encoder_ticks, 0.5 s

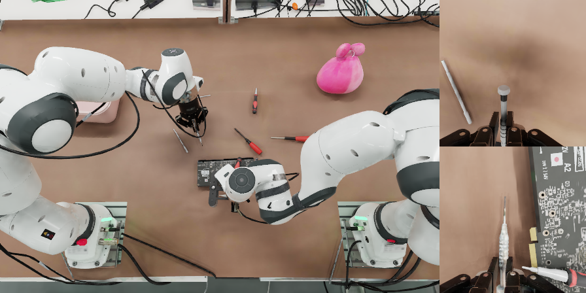R joints 53 27 22 -131 -30 156 16, 99 -16 13, 1 0 -100, 100 -9 1, 11. L joints -26 26 -14 -119 -17 134 -48, 371 141 62, -34 -12 -93, 35 -94 -1, 10. Camera -44 38 1051, 32 1 -95, 0 -100 -1
2653,2358,2304,555,1710,3818,2229,11,1750,2348,1889,689,1856,3568,1505,10

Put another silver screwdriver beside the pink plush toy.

2551,2222,2402,499,1839,3747,2140,0,1741,2416,1893,724,1864,3612,1501,0
